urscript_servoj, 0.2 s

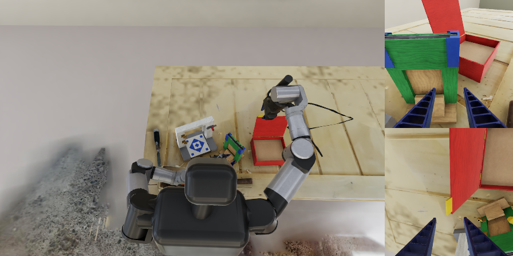R joints -97 -64 69 -47 -97 83 4, 559 -345 269, 29 2 -96, -95 -5 -30, 43. L joints -58 28 -87 -108 -34 48 -1, 358 -181 117, 61 -76 -21, -78 -62 -2, 43. Camera -134 11 1269, 51 3 -86, 2 -100 -2
servoj([-1.6965, -1.1171, 1.2000, -0.8125, -1.6993, 1.4476, 0.0767]) # right
rq_move(149) # right
servoj([-1.0096, 0.4890, -1.5256, -1.8872, -0.5924, 0.8404, -0.0119]) # left
rq_move(149) # left

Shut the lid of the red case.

servoj([-1.6838, -1.1146, 1.2031, -0.8100, -1.6998, 1.4300, 0.0746]) # right
rq_move(146) # right
rq_move(145) # left
